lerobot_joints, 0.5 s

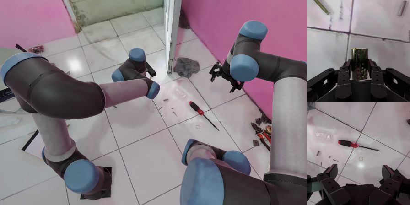R joints -205 -116 116 -90 -89 18, 332 -307 314, -1 2 -100, -68 -74 -1, 85. L joints -220 -72 113 -131 -90 20, 494 71 83, 0 0 -100, -86 -50 0, 31. Camera -122 30 956, 51 -3 -86, -6 -100 0
{"right_j1.pos": -205.1, "right_j2.pos": -116.1, "right_j3.pos": 116.5, "right_j4.pos": -89.6, "right_j5.pos": -89.0, "right_j6.pos": 17.6, "right_grip.pos": 100, "left_j1.pos": -219.6, "left_j2.pos": -71.9, "left_j3.pos": 112.6, "left_j4.pos": -130.7, "left_j5.pos": -89.8, "left_j6.pos": 20.2, "left_grip.pos": 36}

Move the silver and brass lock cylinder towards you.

{"right_j1.pos": -205.1, "right_j2.pos": -116.1, "right_j3.pos": 116.5, "right_j4.pos": -89.6, "right_j5.pos": -89.0, "right_j6.pos": 17.6, "right_grip.pos": 100, "left_j1.pos": -219.7, "left_j2.pos": -66.1, "left_j3.pos": 115.1, "left_j4.pos": -139.0, "left_j5.pos": -89.8, "left_j6.pos": 20.3, "left_grip.pos": 0}
